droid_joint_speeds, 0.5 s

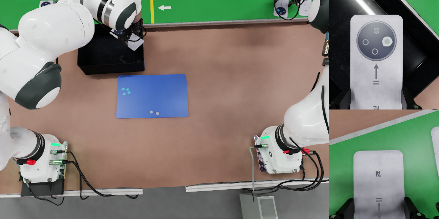R joints -6 47 -9 -87 11 145 -3, 747 -688 55, 21 -5 -98, -27 -96 0, 73. L joints -82 32 43 -107 -18 130 -79, 489 127 130, 7 11 -99, 75 -66 -2, 73. Camera -158 -8 1029, 31 -1 -95, -4 -100 0

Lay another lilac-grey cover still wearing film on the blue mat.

[0.01, -0.12, -0.02, -0.02, -0.02, -0.10, 0.01, 0.33, 0.33, -0.01, -0.15, 0.05, 0.06, 0.07, 0.47, 0.33]
